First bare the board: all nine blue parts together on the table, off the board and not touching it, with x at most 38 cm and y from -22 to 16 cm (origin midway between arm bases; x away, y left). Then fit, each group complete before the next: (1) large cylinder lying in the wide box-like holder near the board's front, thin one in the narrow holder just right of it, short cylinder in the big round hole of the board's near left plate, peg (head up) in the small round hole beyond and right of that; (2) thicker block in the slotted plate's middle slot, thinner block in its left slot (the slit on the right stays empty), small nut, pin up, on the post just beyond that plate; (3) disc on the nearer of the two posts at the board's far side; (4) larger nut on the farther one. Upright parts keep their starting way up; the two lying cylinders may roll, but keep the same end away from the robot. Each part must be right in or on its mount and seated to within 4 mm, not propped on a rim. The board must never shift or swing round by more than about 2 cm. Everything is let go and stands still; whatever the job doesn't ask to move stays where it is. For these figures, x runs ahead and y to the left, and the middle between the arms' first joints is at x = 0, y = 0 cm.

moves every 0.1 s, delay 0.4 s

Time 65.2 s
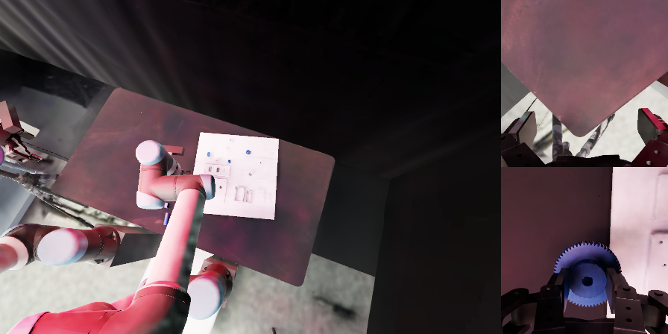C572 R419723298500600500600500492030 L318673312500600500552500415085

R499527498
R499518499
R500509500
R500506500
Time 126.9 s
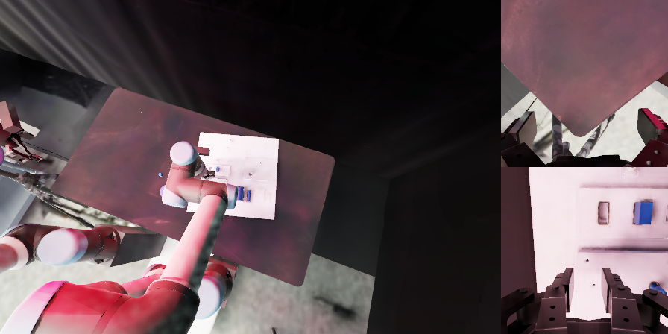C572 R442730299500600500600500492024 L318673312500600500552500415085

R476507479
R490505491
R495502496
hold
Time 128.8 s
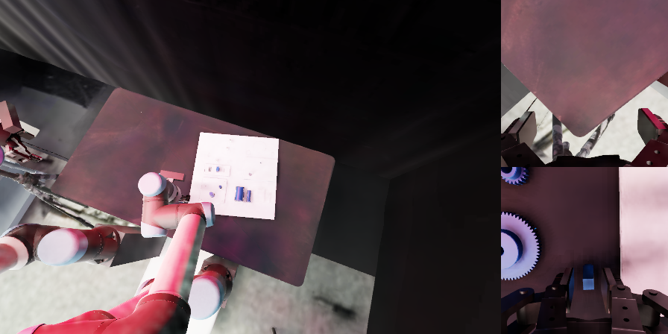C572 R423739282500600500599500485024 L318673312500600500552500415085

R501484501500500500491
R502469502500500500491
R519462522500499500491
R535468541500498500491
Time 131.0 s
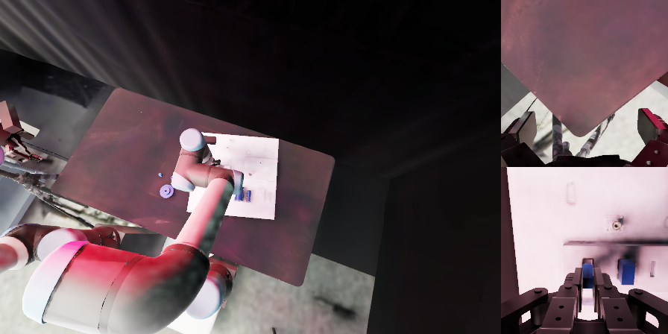C572 R452734317500600500600500492008 L318673312500600500552500415085

R500504499
R500504499
R500504499
R500503499
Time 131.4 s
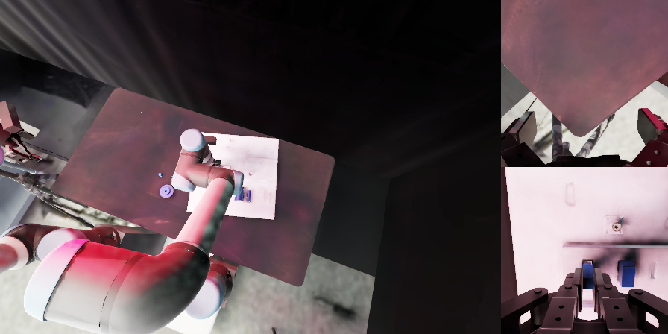C572 R452734317500600500600500492008 L318673312500600500552500415085

R500503499
R500504499
R500504500
R500504500
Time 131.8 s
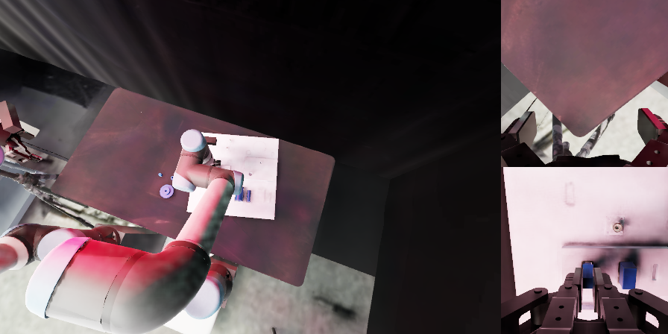C572 R452735317500600500600500492008 L318673312500600500552500415085

R500503499
hold
hold
hold
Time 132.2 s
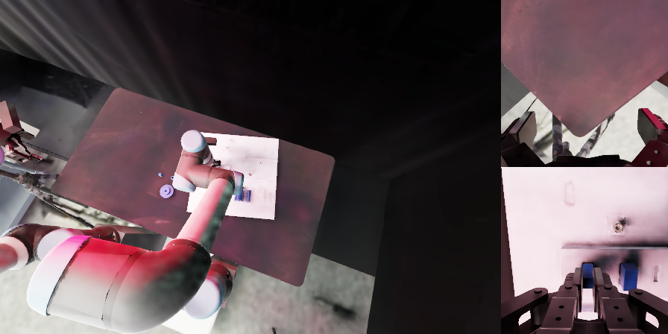C572 R452736317500600500600500492008 L318673312500600500552500415085

hold
R500500500500500500520
R500499500500500500520
R500489500500500500520
R500478500500500500512
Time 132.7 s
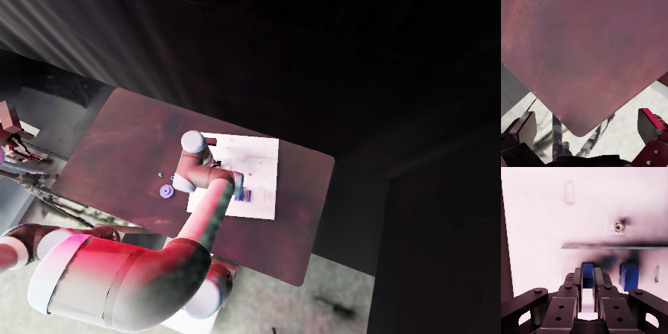C572 R452737317500600500600500492008 L318673312500600500552500415085

R477475498
R453479496
R431490494
R426495494
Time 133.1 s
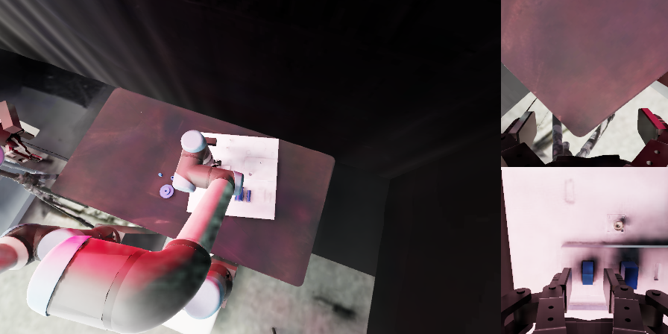C572 R452734316500600500600500492028 L318673312500600500552500415085

R422500493
R422500493
R426501494
R430502494
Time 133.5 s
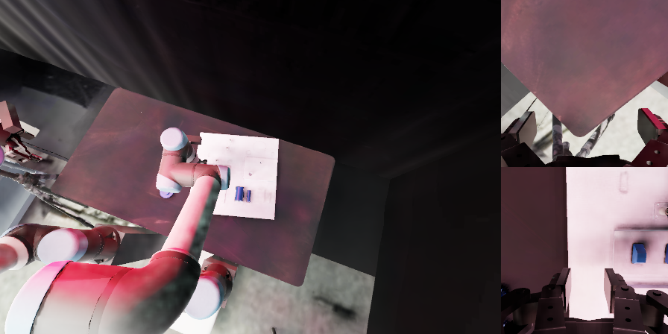C572 R432729314500600500600500492029 L318673312500600500552500415085

R448505496
R464508496
R484506499
R492502500
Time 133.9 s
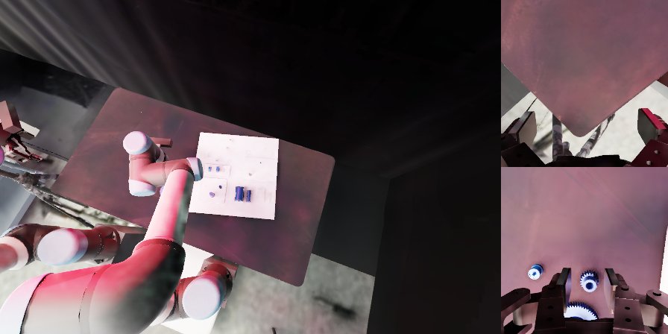C572 R404730311500600500600500492029 L318673312500600500552500415085

R498499501
hold
hold
hold
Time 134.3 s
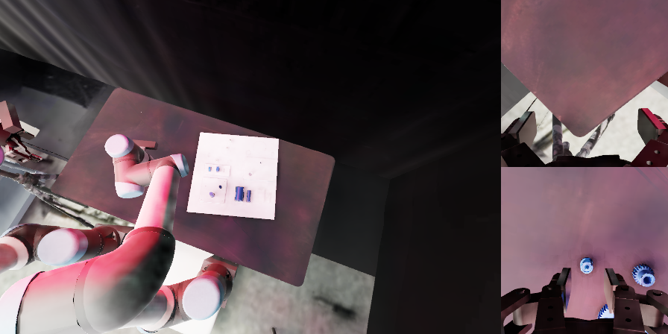C572 R396732310500600500600500492029 L318673312500600500552500415085

hold
R500510500
R500519499
R500523498
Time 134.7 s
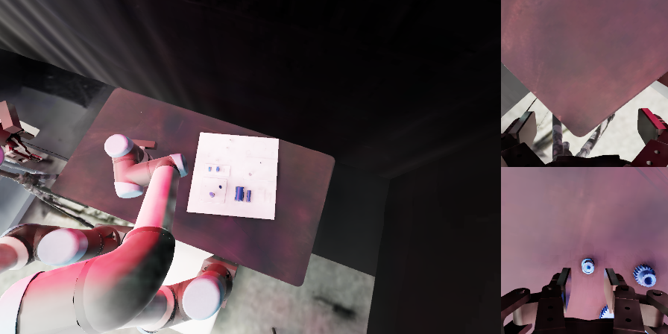C572 R395732310500600500600500492029 L318673312500600500552500415085

R500520498
R500515498
R501511498
R501505498
R501503499
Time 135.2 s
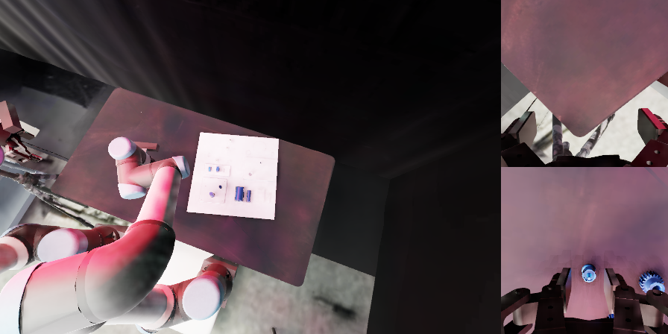C572 R395738310500600500600500492029 L318673312500600500552500415085

hold
hold
hold
hold
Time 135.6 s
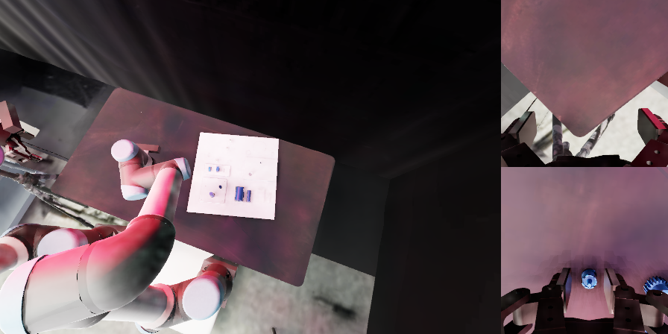C572 R395741310500600500600500492029 L318673312500600500552500415085

R500500499500500500471
R500500499500500500471
R500499500500500500472
R500499500500500500485
R501486500500500500488
R502473500500500500488
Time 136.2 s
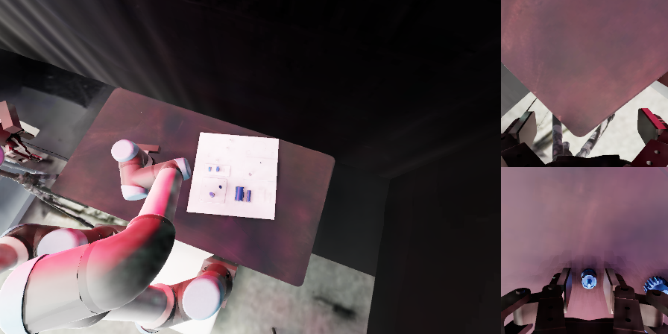C572 R395741310500600500600500492014 L318673312500600500552500415085

R521464506500500500488
R540465512
R560477518
R567489518
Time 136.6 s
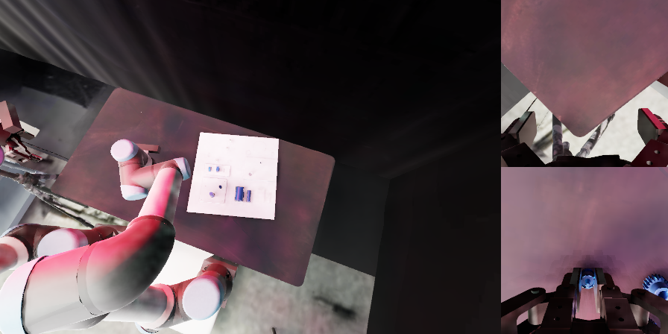C572 R396737310500600500600500492011 L318673312500600500552500415085

R572498519
R572498519
R571498519
R572498519
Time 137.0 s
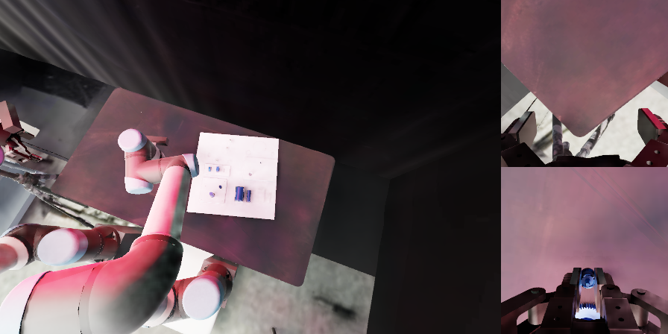C572 R414729315500600499600500492011 L318673312500600500552500415085

R568499518
R564501517
R546507512
R532511509
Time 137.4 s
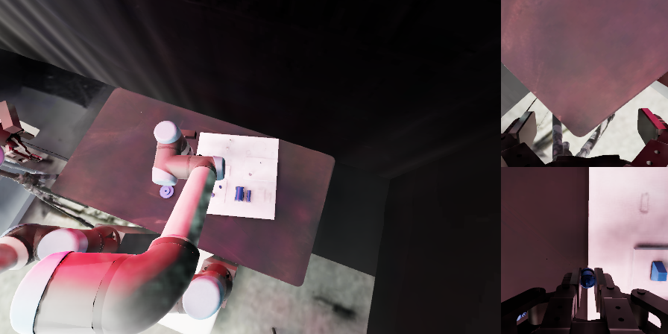C572 R440729322500600500600500492011 L318673312500600500552500415085

R513512505
R506511502
R500506500
R500503500
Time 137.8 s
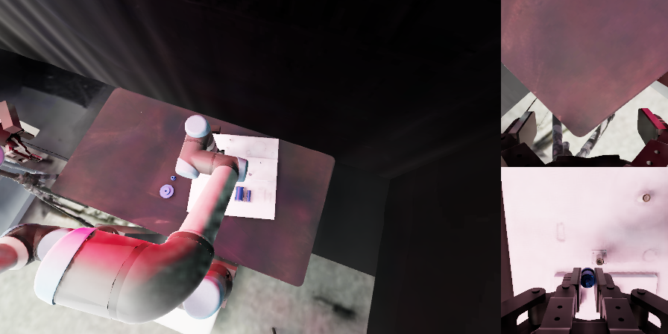C572 R458731327500600500600500492011 L318673312500600500552500415085

R500500500
hold
hold
hold
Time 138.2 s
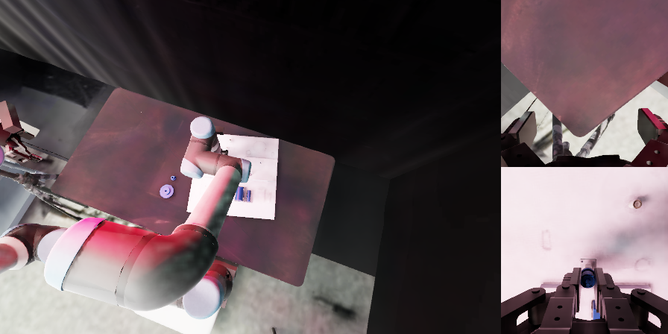C572 R459734327500600500600500492011 L318673312500600500552500415085

R500500500
R500501499
R500502499
R500503499
R501502500
R500503500
R500503500
R500503500
R500503499
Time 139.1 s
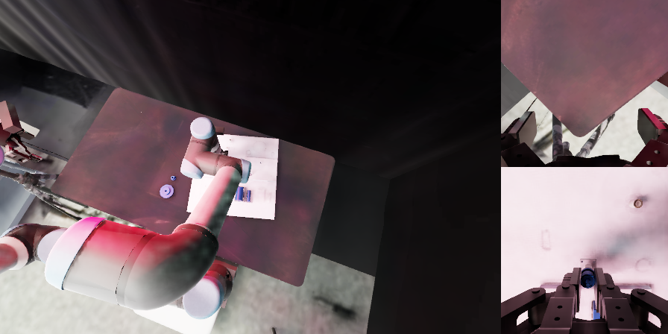C572 R459734327500600500600500492011 L318673312500600500552500415085

R500504499
R500504499
R500503499
R500500500
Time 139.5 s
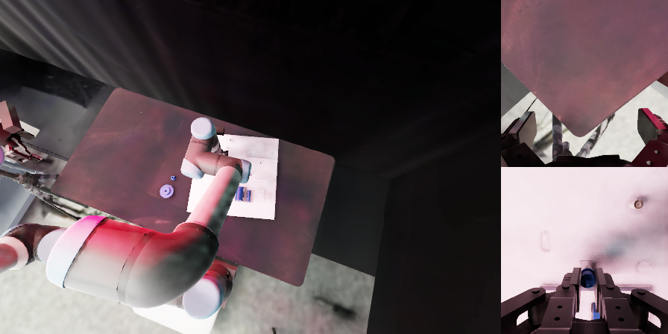C572 R460735327500600500600500492011 L318673312500600500552500415085

hold
hold
hold
hold
